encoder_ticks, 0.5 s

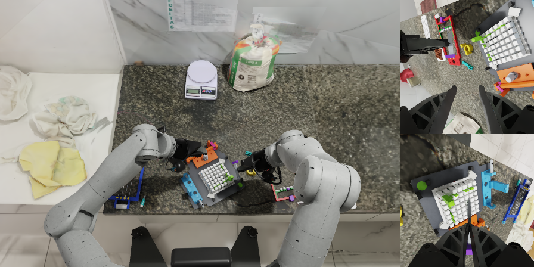R joints 43 -76 -97 -94 -31 -23 -48, 425 -159 158, 4 58 -81, -26 79 56, 3. L joints 32 -50 -35 -98 23 -39 -55, 464 -24 226, 18 -71 -68, 7 70 -71, 35. Camera 8 12 1236, 47 -2 -88, -2 -100 2
2532,1185,942,976,1700,1786,1502,3,2415,1477,1645,937,2309,1602,1420,35

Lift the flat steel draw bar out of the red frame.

2536,1165,992,969,1786,1755,1520,0,2415,1477,1645,937,2309,1602,1420,35
